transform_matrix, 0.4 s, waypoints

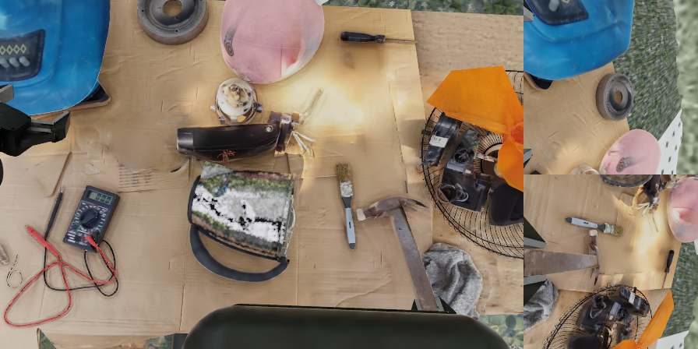R 141 -228 191, 73 0 -68, 16 -97 17, 26. L 460 428 197, 74 -31 -60, -38 -92 0, 107. Camera 160 37 971, 23 1 -97, 5 -100 0
right matrix: 0.666 0.158 0.729 0.141 0.229 -0.973 0.002 -0.228 0.710 0.165 -0.684 0.191; gripper: 0.026
left matrix: 0.549 -0.383 0.743 0.460 -0.231 -0.924 -0.306 0.428 0.803 -0.003 -0.596 0.197; gripper: 0.107

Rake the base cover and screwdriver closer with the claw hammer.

right matrix: 0.537 0.380 0.753 0.153 0.570 -0.822 0.009 -0.224 0.622 0.425 -0.658 0.206; gripper: 0.000
